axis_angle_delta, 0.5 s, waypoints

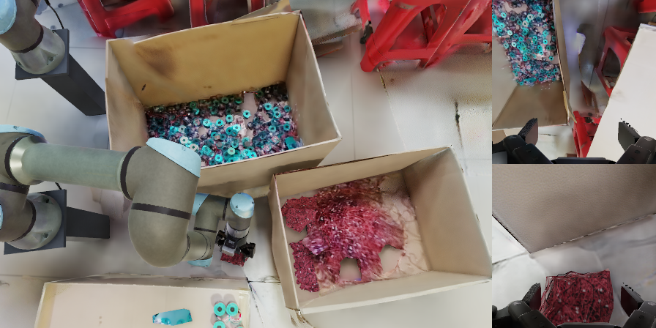R 520 -426 46, -18 -49 -85, -88 46 -8, 88. L 377 318 825, 49 -2 -87, 3 100 0, 88. Camera 571 -405 1304, 3 25 -97, 99 -12 0

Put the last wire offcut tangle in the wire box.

right position: -0.6 -1.8 -3.0; rotation: -0.51 -0.52 0.69 0.1
